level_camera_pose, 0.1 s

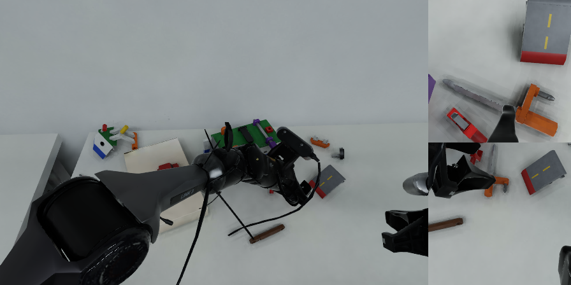R 276 396 200, -13 74 66, 98 2 17, 0. L 166 502 345, 60 73 34, 52 -3 -85, 65. Camera 585, -2 73 68, 100 3 0
R569599300487574566598502517000 L542626336560573534552497415065

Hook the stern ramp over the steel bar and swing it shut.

R573602299491578562599501513000 L550626339563568537551499414066
